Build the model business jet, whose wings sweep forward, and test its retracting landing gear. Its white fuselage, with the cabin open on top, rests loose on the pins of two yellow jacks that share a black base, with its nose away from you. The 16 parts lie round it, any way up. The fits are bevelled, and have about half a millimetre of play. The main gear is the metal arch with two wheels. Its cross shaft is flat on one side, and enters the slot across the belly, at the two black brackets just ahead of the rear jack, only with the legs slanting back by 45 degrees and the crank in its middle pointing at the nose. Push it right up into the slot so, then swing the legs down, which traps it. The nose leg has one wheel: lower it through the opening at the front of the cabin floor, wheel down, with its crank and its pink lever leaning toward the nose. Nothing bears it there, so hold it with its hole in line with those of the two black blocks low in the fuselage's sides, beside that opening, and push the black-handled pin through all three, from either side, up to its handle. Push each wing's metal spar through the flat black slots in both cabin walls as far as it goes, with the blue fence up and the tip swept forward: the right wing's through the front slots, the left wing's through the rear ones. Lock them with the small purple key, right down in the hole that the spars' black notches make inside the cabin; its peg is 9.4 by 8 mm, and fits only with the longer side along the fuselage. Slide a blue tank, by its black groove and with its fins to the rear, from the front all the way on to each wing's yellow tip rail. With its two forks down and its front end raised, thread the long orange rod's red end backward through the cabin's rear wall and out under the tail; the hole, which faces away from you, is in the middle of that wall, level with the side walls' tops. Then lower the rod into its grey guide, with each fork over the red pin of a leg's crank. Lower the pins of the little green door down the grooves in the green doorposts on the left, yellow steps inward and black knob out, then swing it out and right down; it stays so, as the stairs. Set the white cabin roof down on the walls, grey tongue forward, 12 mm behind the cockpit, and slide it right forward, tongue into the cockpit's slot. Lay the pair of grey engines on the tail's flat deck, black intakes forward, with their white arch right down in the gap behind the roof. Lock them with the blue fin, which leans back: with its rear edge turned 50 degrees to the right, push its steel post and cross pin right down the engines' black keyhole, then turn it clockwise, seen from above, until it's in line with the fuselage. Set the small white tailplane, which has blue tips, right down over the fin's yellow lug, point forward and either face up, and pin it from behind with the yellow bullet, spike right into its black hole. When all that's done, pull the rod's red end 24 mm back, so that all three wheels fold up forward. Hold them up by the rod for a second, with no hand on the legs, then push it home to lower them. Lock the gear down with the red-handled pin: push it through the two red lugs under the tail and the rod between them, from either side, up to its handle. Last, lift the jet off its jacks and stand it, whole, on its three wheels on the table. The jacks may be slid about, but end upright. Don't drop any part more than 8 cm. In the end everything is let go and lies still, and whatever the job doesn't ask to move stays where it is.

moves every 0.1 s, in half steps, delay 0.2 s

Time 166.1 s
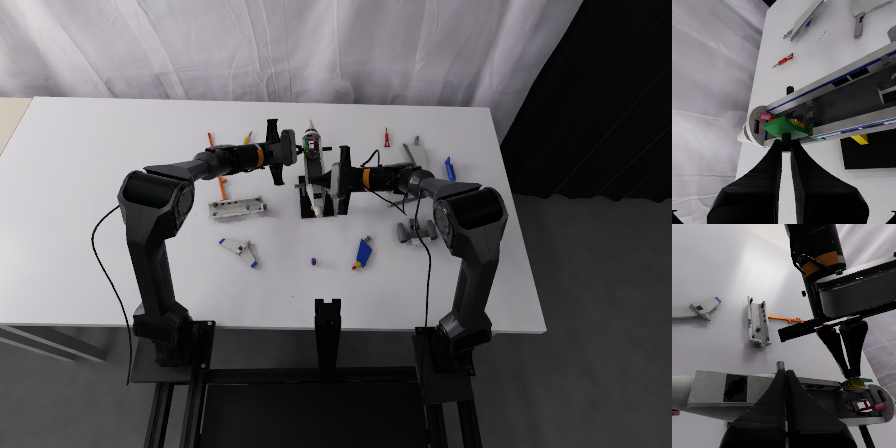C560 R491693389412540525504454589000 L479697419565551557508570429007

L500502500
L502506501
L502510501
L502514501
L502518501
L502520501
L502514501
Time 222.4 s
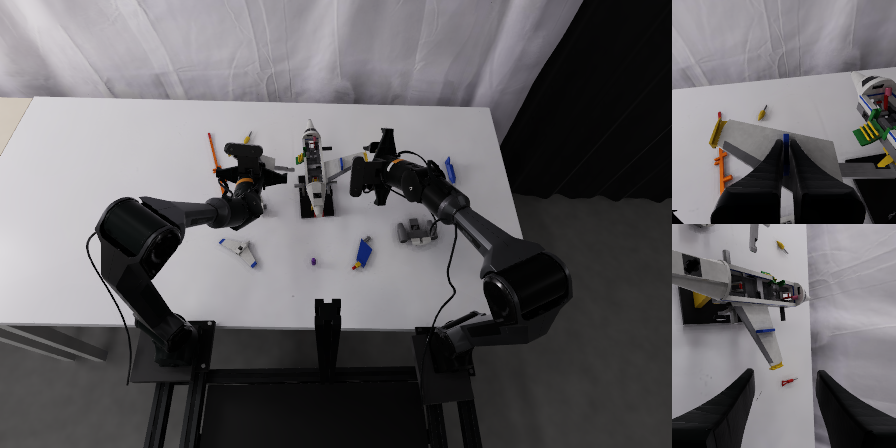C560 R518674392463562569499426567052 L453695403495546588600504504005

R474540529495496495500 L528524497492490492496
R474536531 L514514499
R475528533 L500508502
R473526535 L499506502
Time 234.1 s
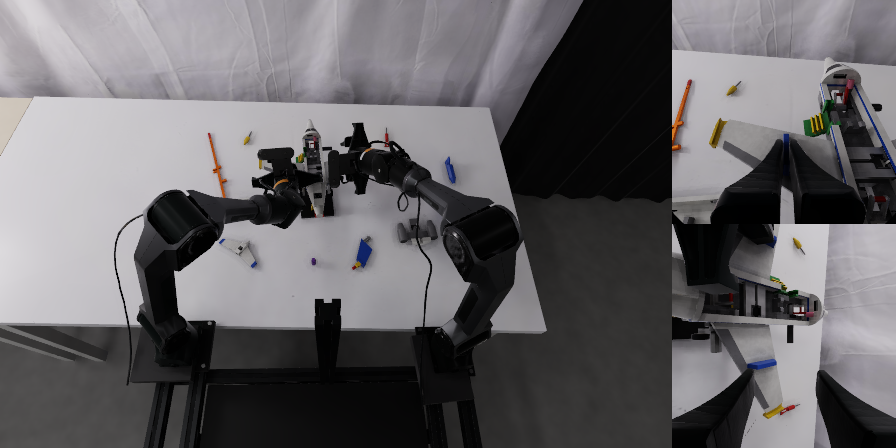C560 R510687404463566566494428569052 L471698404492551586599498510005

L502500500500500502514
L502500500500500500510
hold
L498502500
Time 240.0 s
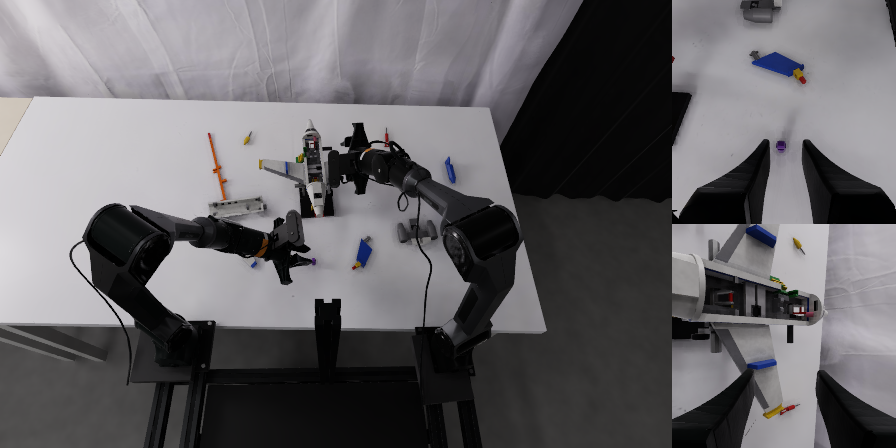C560 R510687404463566566494428569052 L487715349569571512517499402027

hold
hold
hold
hold
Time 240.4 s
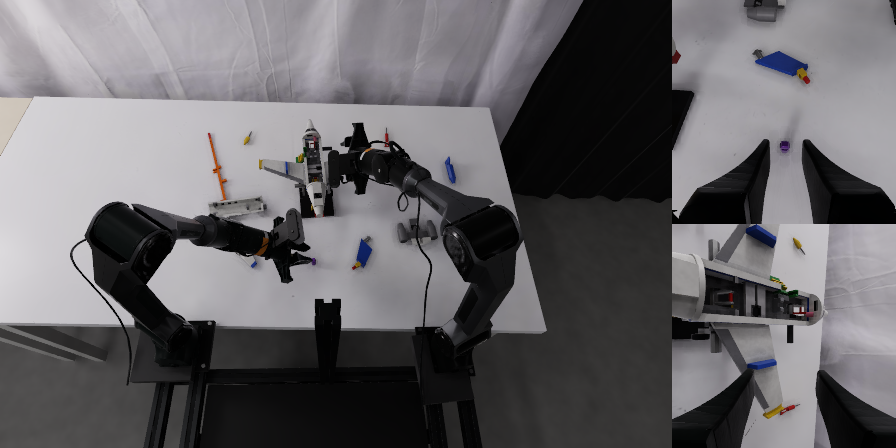C560 R510687404463566566494428569052 L487715350569571512518499402027

L508512500
L513522503502502500500
L515526505
L515516503
L515512501
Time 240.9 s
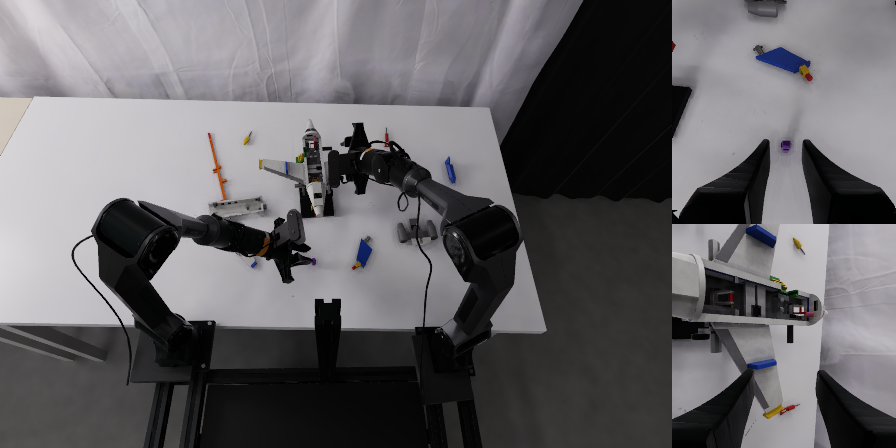C560 R510687405463566566494428569052 L487718351569572512519498402027

L514512499501504498500
L514514499
L514514499502506500500
L514512499504506499500
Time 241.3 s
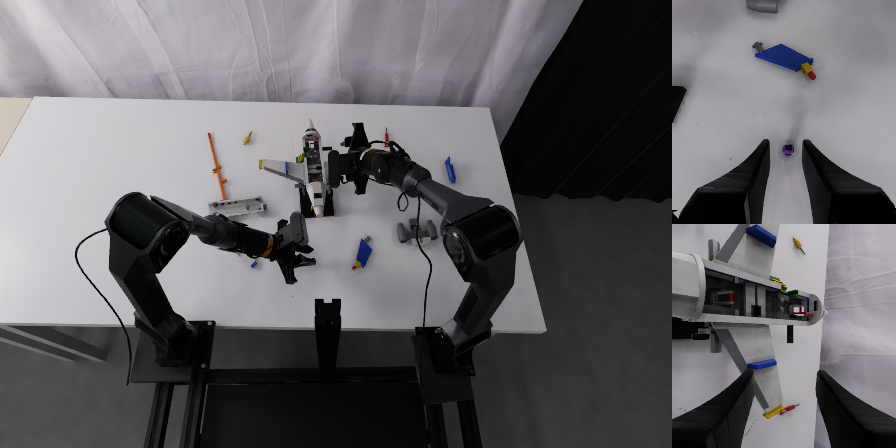C560 R510687404463566566494428569052 L489721351569571511518498402027

L512512499
L510506498
L508502498
L505498497
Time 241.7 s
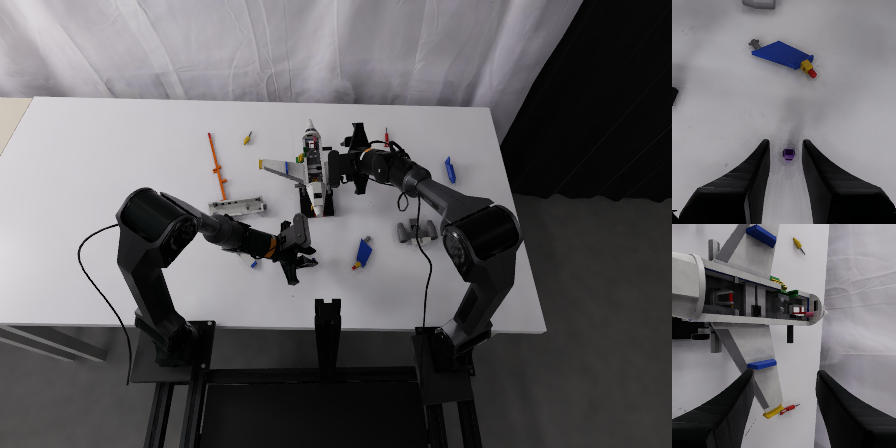C560 R510687405463566566494428569052 L490723352569571511517498401027

L505498497
L505498497
L505498497
L503498497
hold
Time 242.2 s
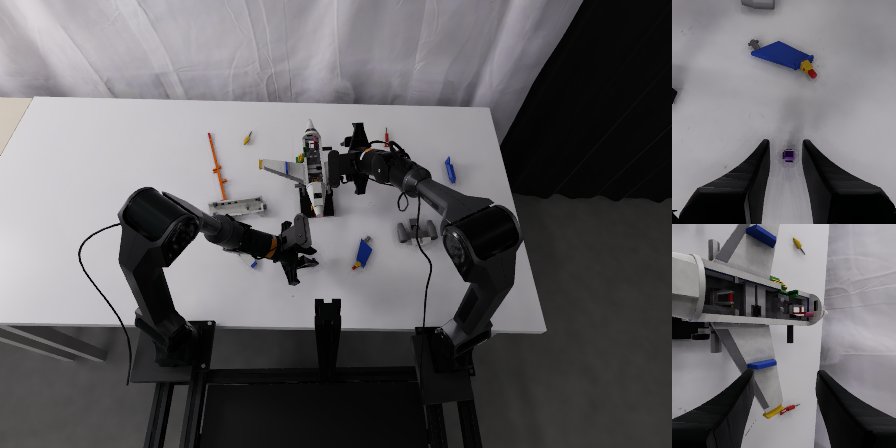C560 R510687405463566566494428569052 L491723351570571511516499401027

hold
hold
L502500500500502498500
L502500500499504496500
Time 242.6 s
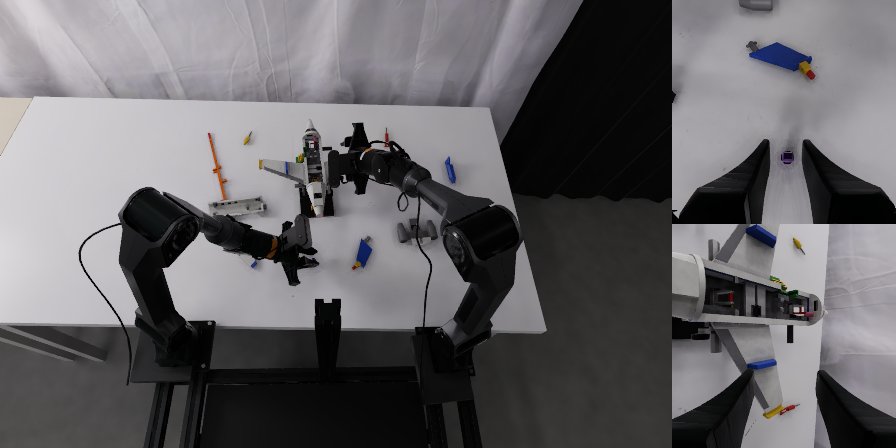C560 R510687405463566566494428569052 L491723351570571511516499401027

hold
hold
hold
hold
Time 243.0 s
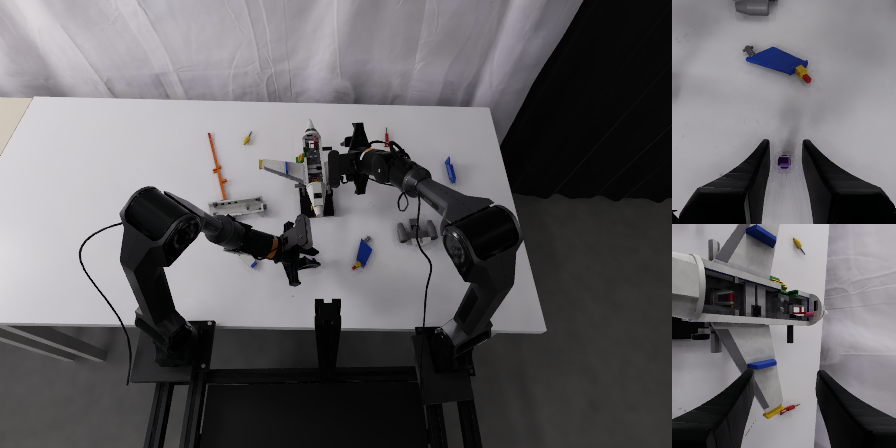C560 R510687405463566566494428569052 L492723351571570509514499401027

hold
hold
L500500500500500500473
L502500500500500500473
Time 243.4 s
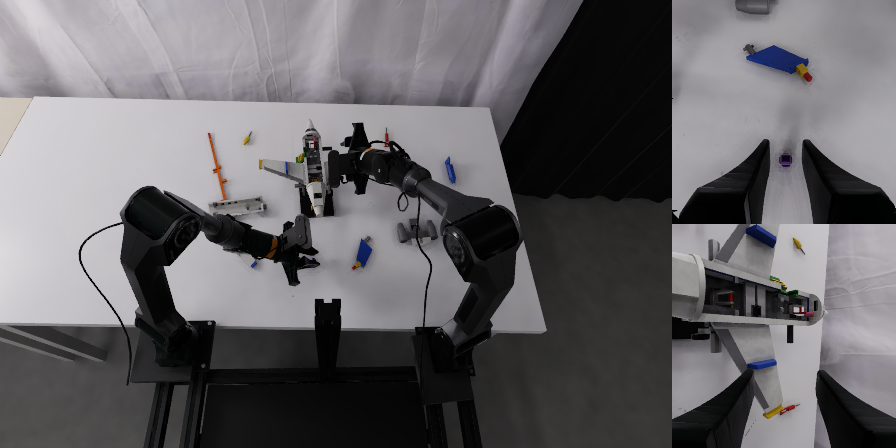C560 R510687405463566566494428569052 L491723351571570509514499401027

L500500500500500500486
L500500500500500500493
L500500500500500500493
L500500500500500500493
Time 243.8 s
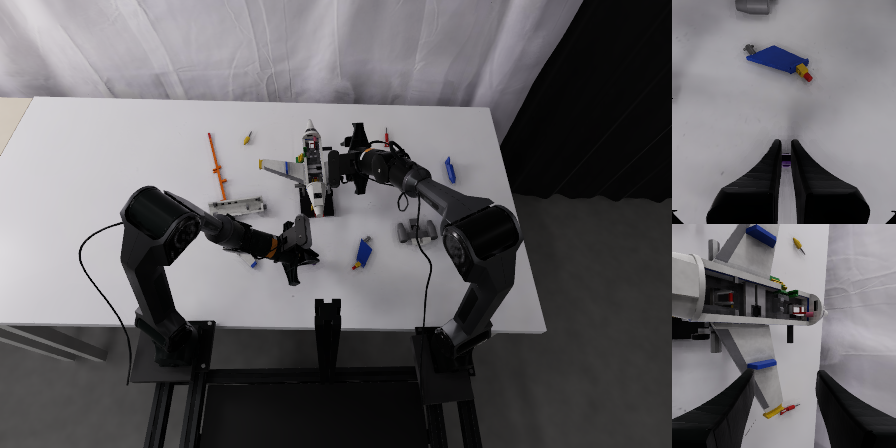C560 R510687405463566566494428569052 L491723351571570509514499401008

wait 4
R523512509504508501500 L499476504502498500493
R547524517509516502500 L498454507504498501493
R565540515513522509500 L489444531513490503493
R577548510513524513500 L482448554520482506493
R554536503509514512500 L483470547515482505493
R548530501510510514500 L481474548515480505493
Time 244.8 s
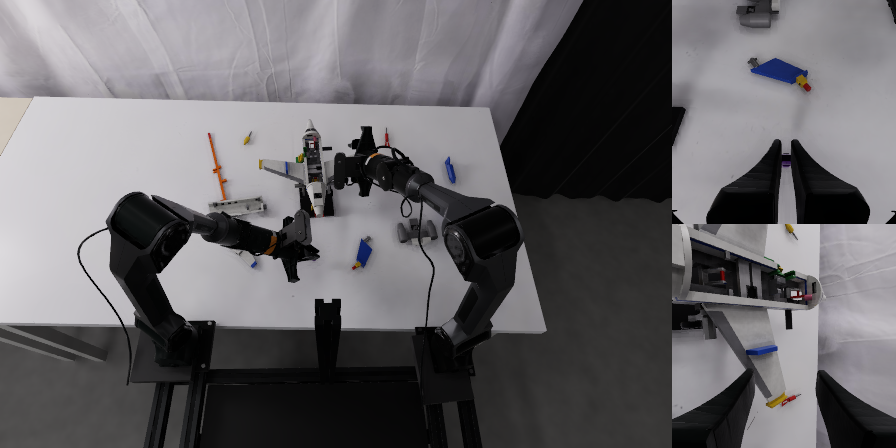C560 R518692406468560573504424565052 L491716354571569514515504401008

R533534482508504523500 L473466558520476506493
R527544465506500532500 L464456572527472508493
R517542461500498533500 L465456568526474506493
R501534452495492532500 L458456564525472508493
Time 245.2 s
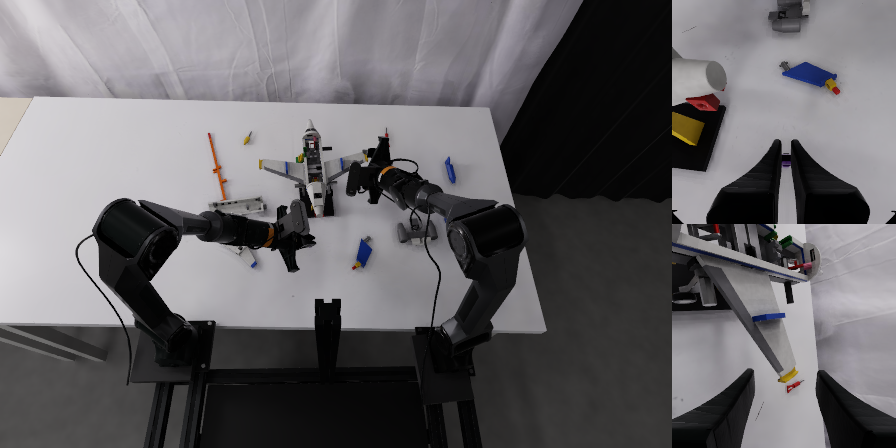C560 R524697404465553578516422560052 L488712362567569527525514404008

R493530444491490533500 L451452563523470509493
R488526443491490531500 L450452559521470509493
R489524445488490528500 L443450555519468510493
R487520447488490526500 L436448548517466512493
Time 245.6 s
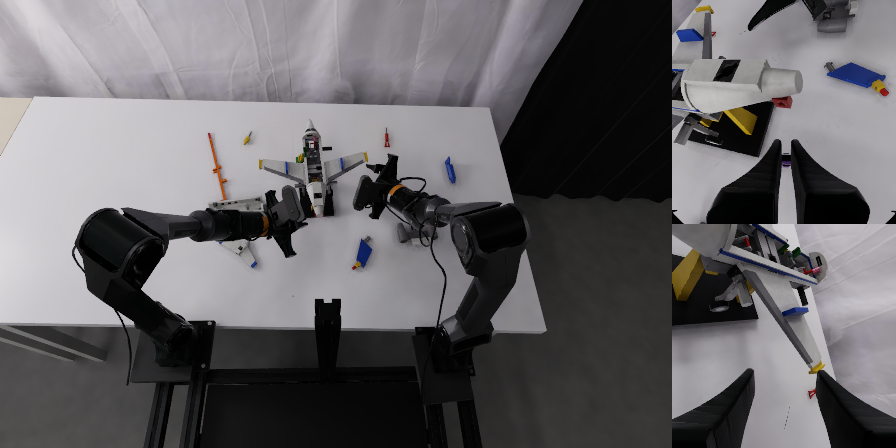C560 R524702397453547575527427563052 L482705371559567545536527411008

R490518451487490524500 L434448543515468511493
R494514465491492514500 L428448534511466512493
R497510480494496508500 L424448525507466511493
R502508489 L420448517505464511493
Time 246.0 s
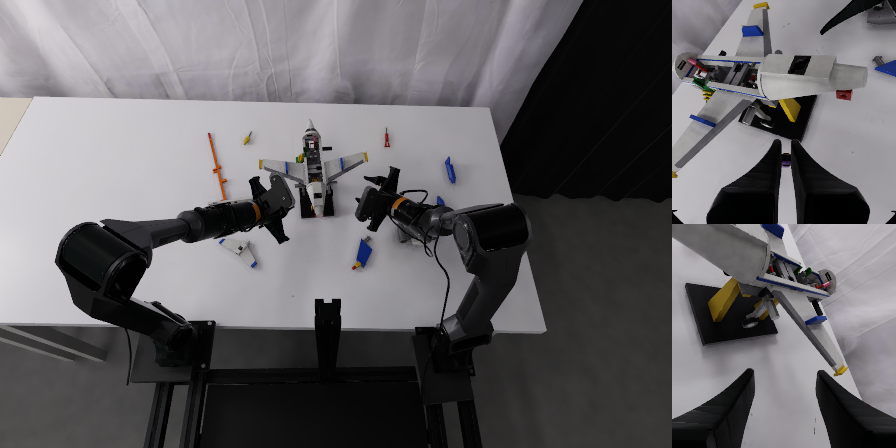C560 R522704390444544570532434568052 L471697378545566560549539422008

R502508493 L419450497498466509493
R504508493 L419452478491468506493
R504508493 L420454466485470506493
R502508493 L445468468484480502493
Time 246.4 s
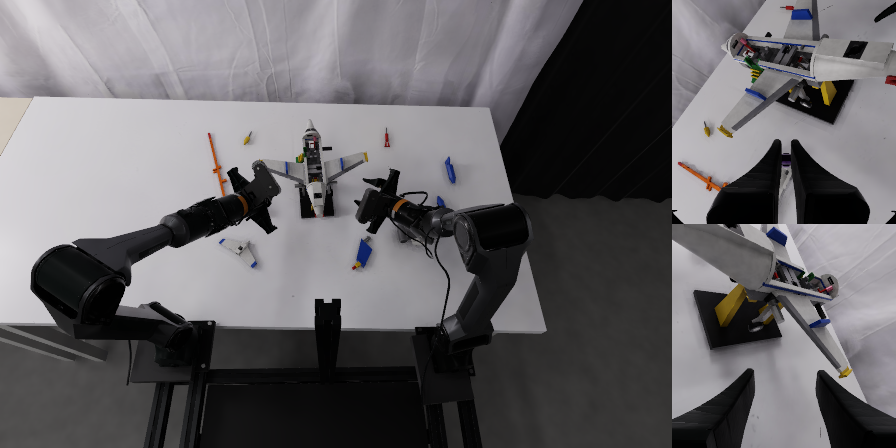C560 R521704389443544570533435568052 L460690379531567568558543431008

R501506496 L467474450481488496493
L479474431478496493493
L484470415473500490493
L490476432479500491493
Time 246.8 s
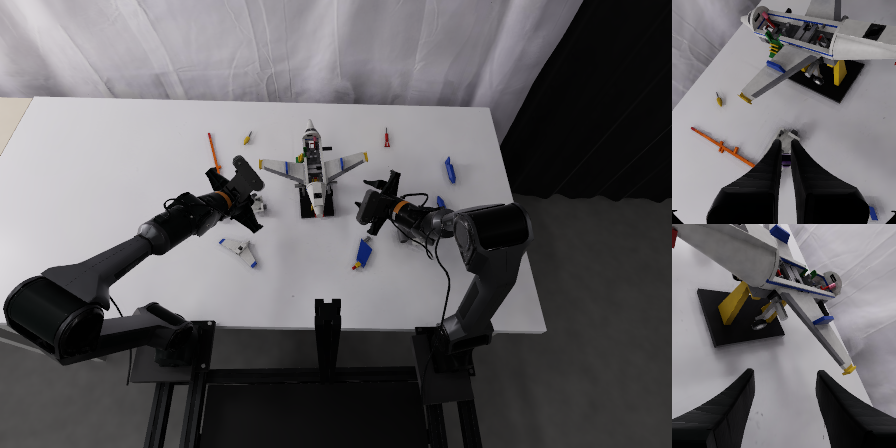C560 R522705389443545569533436569052 L453684371526574562564535432008

L504476431481508488493
L515474424482514486493
L523468414482520484493
L519476434485516487493
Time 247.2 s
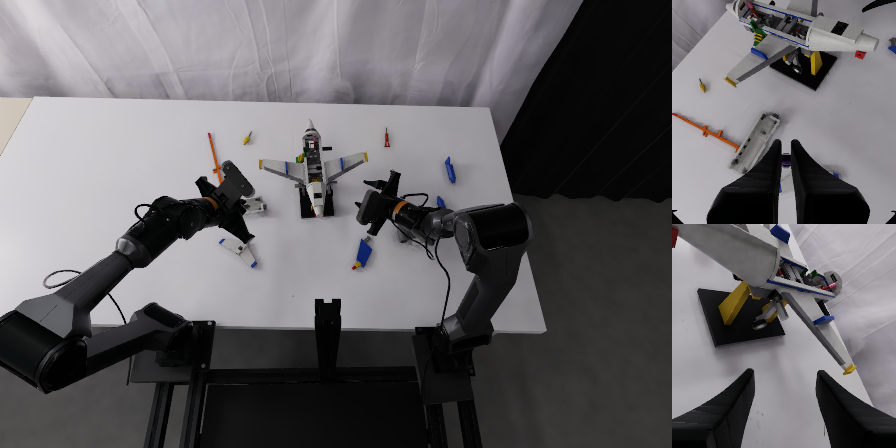C560 R522705389443545569533436569052 L452681362531578555564525427008

L523474433488518484493
L528470427490522484493
L534464420489526482493
L538458419487526480493
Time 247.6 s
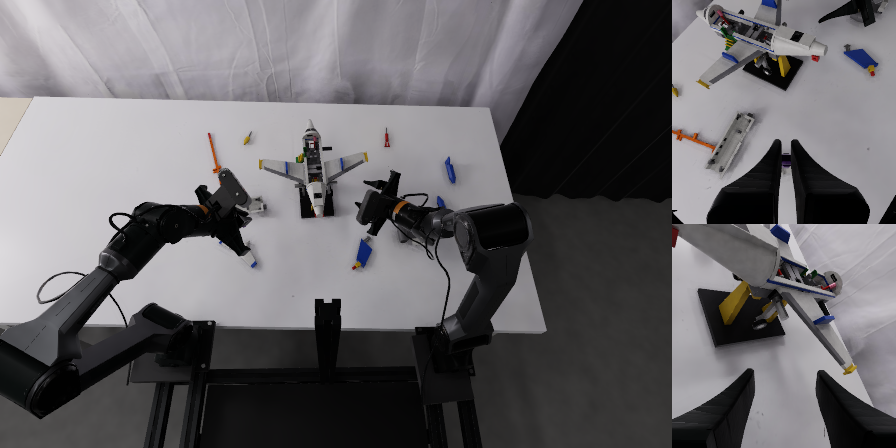C560 R522705389443545569533436569052 L457676350544578545556515419008

L541454420487526480493
L538454425487524480493
L526466463479506491493
L518478498471488499493
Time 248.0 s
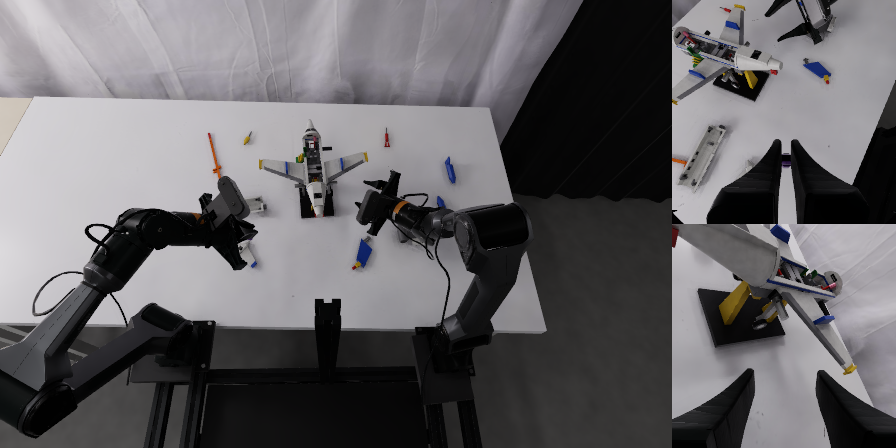C560 R522705389443545569533436569052 L461670341555576535548506413008

L507492529469472507493
L497510546466464514493
L494520559471460517493
L493522565476458518493
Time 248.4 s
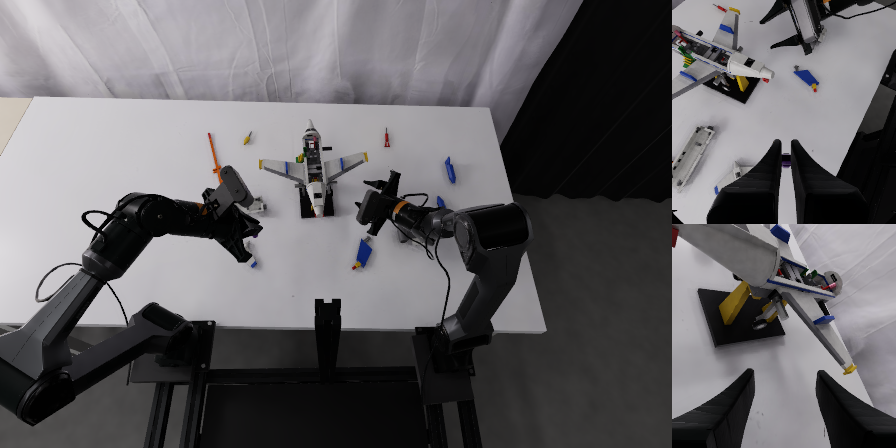C560 R522705389443545569533436569052 L463667346549581532559495420008

L499522572482454519493
L502520578486452518493
L502514553492466510493
L505510556498468509493
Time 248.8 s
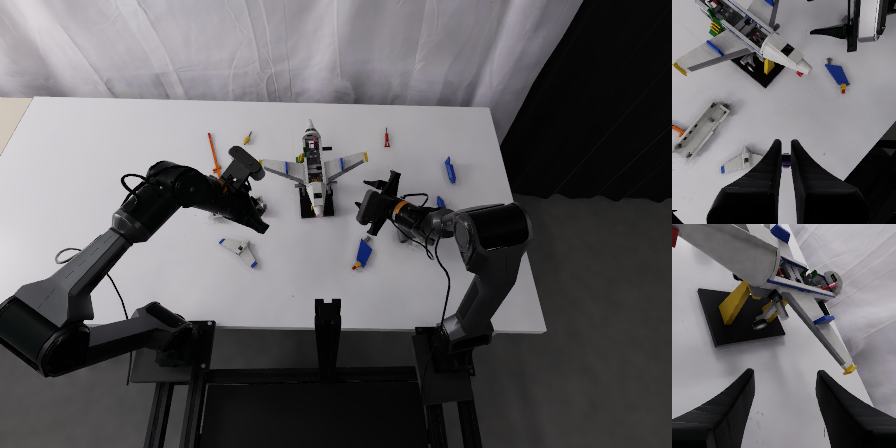C560 R522705389443545569533436569052 L463671357533589532576495435008

L511512563500466508493
L511510555499468506493
L514512560504466507493
L520512567506464507493
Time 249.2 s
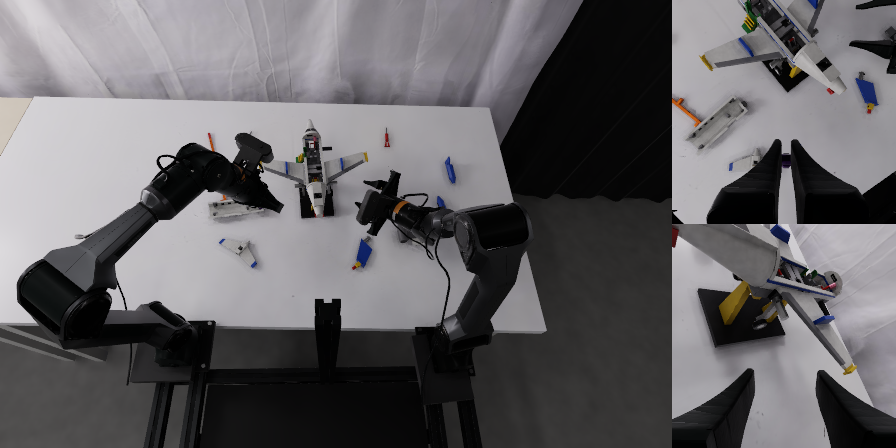C560 R522705389443545569533436569052 L464673367522591536586499450007

L521510561507468504493
L524512564509468504493
L530514567513466503493
L531512562513468501493
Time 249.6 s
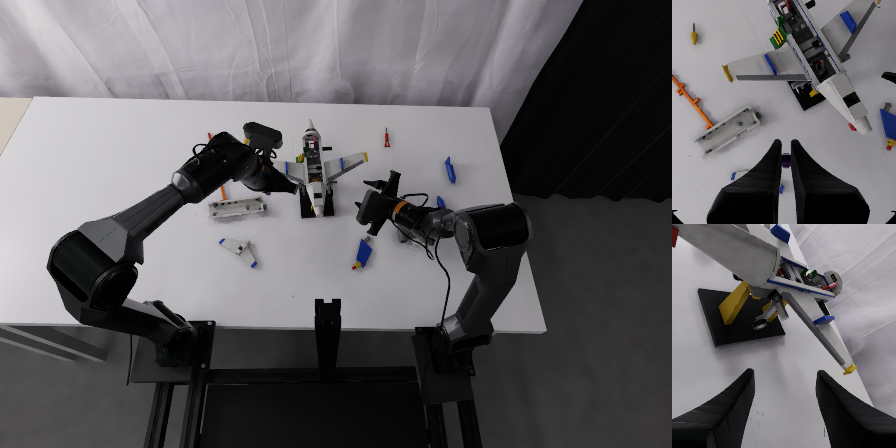C560 R522705389443545569533436569052 L467676379510590543595505468007

L536514563516470500493
L540516564518470498493
L542514562518470498493
L547516561521472495493
